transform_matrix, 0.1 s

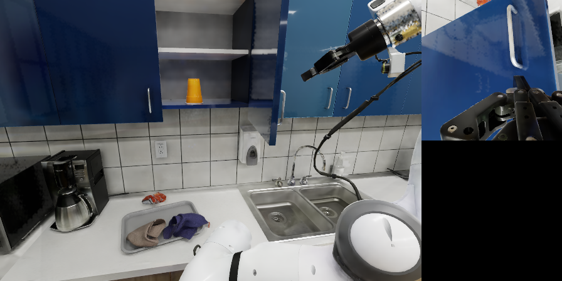R 153 -276 766, 63 57 -53, -66 75 2, 0. Camera -364 86 751, 94 -17 -28, -18 -98 0
matrix: -0.412 -0.660 0.628 0.153 -0.342 0.751 0.565 -0.276 -0.845 0.018 -0.535 0.766; gripper: 0.000

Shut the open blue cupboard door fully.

matrix: -0.395 -0.704 0.590 0.184 -0.394 0.710 0.584 -0.263 -0.830 -0.002 -0.558 0.787
